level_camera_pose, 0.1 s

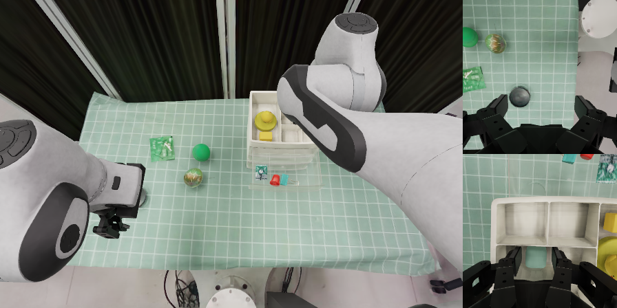R 204 638 369, -1 100 0, -100 -1 0, 40. L -238 565 110, 2 100 -1, -4 -1 -100, 85. Camera 869, -1 92 38, 100 1 0
R551660342499600500400499500040 L440641277502600499496499400085

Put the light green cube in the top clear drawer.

R551661344500600500400500502040
